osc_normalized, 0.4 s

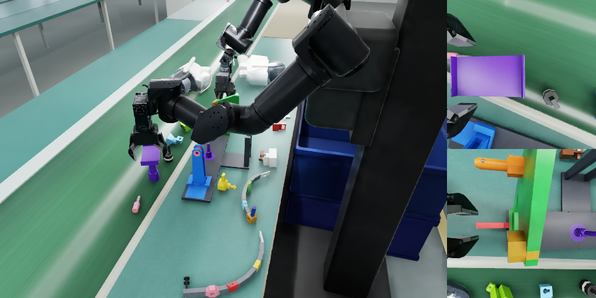R 390 -277 94, -3 26 -96, 99 11 0, 32. L 537 174 112, 1 0 -100, -93 -38 -1, 84. Camera 52 989 788, 21 -79 -57, -97 -26 0

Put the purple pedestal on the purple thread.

[0.000, 0.000, 0.000, 0.000, 0.000, 0.000, 0.39, -0.002, -0.008, -0.109, -0.006, 0.003, 0.000, -0.58]
